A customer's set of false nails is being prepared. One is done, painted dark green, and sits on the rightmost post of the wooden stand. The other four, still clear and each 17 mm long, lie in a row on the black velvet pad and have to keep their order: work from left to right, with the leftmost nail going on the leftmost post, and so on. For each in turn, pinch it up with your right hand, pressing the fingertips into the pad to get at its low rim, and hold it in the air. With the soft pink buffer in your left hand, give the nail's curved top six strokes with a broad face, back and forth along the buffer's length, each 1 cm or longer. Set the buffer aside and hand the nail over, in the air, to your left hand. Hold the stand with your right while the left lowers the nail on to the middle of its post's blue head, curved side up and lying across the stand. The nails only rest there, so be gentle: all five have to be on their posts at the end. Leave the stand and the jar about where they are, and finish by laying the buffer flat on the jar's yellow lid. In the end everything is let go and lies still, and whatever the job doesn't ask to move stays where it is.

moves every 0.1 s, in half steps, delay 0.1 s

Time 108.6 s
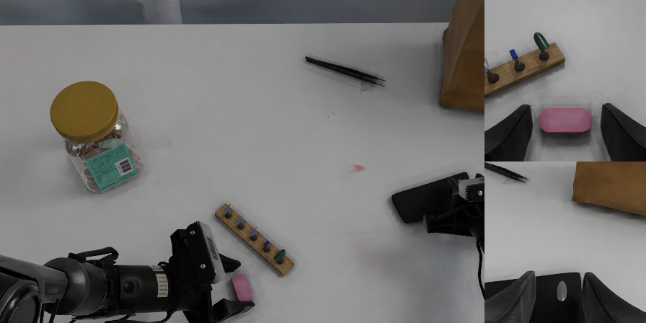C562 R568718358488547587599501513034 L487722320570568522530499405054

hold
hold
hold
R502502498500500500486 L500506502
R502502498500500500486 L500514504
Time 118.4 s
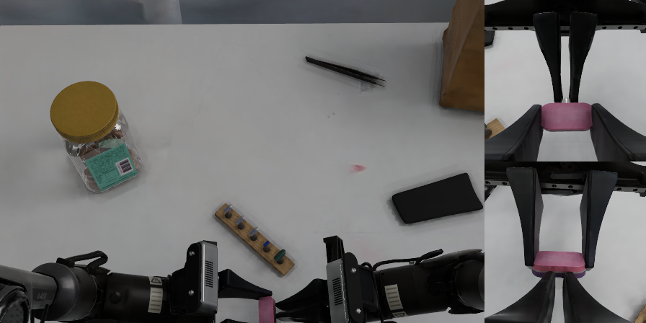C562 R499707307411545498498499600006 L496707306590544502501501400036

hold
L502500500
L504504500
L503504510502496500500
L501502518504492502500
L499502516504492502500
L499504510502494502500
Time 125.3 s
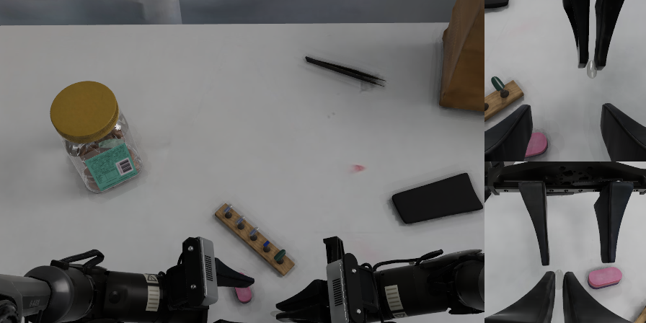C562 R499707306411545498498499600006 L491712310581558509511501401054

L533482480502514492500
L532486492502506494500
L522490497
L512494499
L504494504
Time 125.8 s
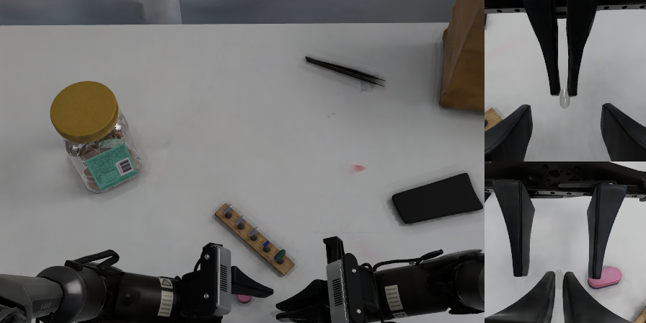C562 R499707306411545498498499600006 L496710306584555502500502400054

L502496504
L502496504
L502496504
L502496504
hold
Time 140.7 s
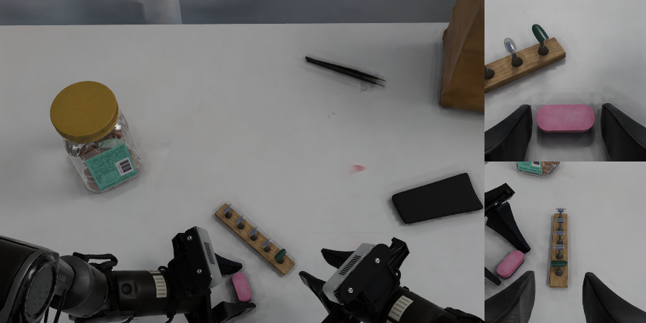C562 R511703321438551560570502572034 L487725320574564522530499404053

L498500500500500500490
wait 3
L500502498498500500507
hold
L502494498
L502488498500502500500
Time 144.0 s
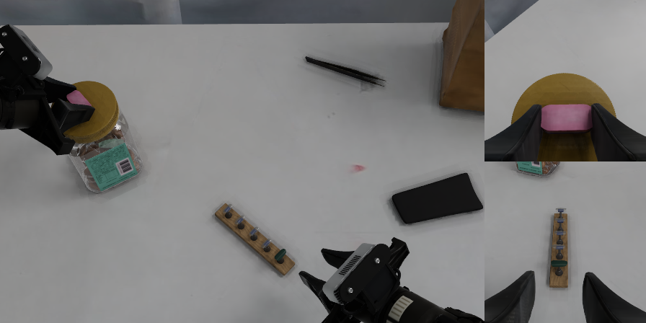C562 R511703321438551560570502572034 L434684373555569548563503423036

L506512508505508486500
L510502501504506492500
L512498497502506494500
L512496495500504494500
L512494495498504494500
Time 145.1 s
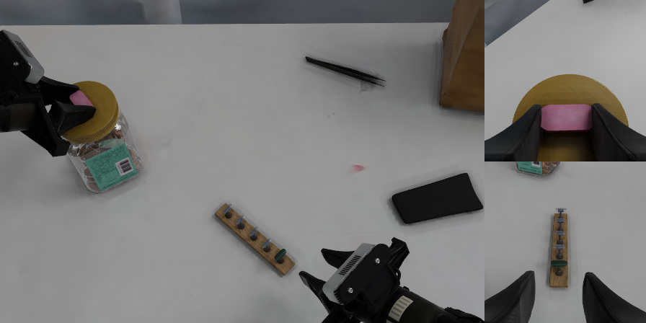C562 R511703321438551560570502572034 L435687374562563547560500420036

hold
hold
hold
L500498500500500500524
L500498500500500500524
L500500500500500500512
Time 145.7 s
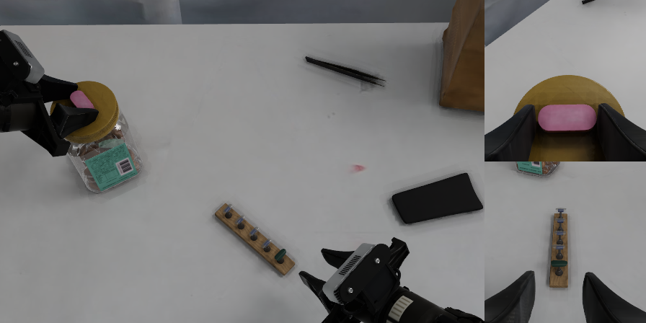C562 R511703321438551560570502572034 L435686374562563547560500420048

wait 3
L492482494504498502500
L483462487508494504500
L473442480512490505500
L464432472514488505500
L464440472512488505500
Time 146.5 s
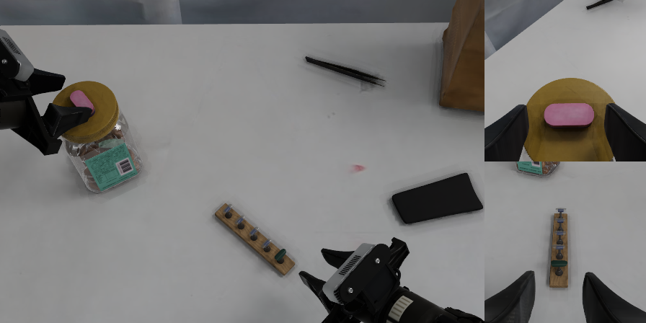C562 R511703321438551560570502572034 L432680373560561551562504422060

L466450472510488505500
L479472479506492502500
L489488487
L498498492
L502500494
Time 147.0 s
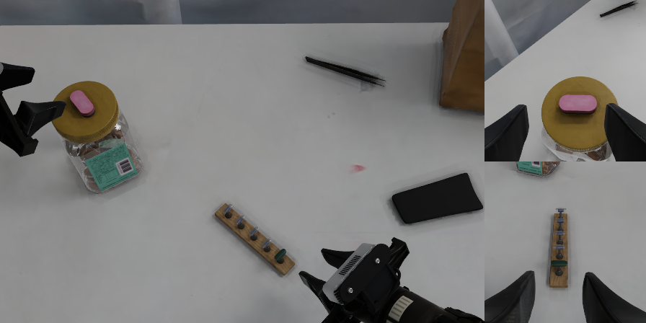C562 R511703321438551560570502572034 L427672369555559558567510426060

L502498496
hold
hold
hold
hold
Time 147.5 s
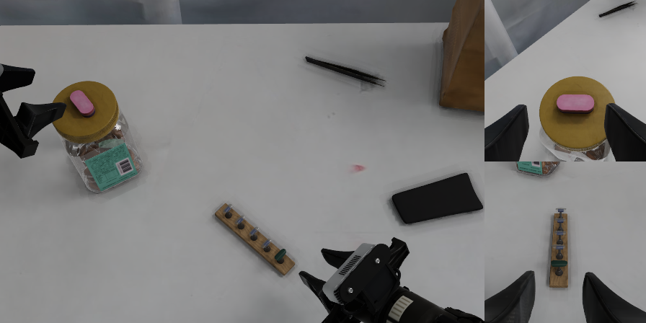C562 R511703321438551560570502572034 L427672369555559558567510426060

hold
hold
hold
hold
hold
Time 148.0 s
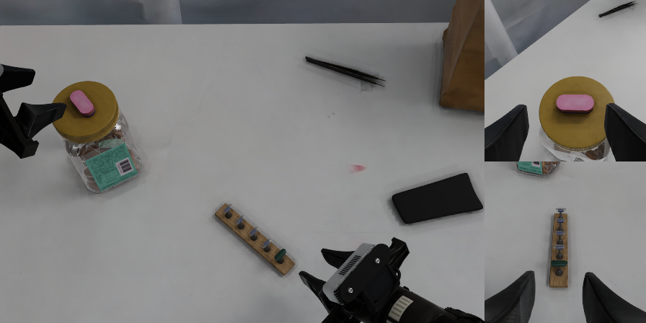C562 R511703321438551560570502572034 L427672369555559558567510426060

hold
hold
hold
hold
hold
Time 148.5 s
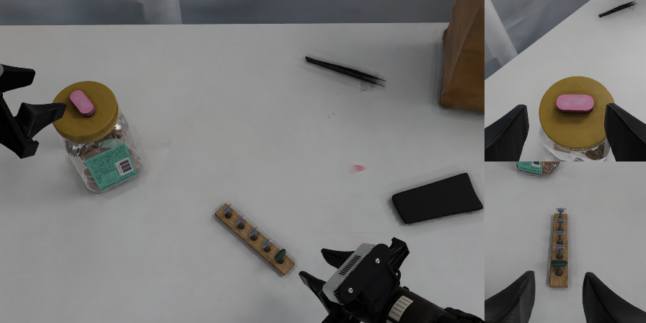C562 R511703321438551560570502572034 L427672369555559558567510426060

done
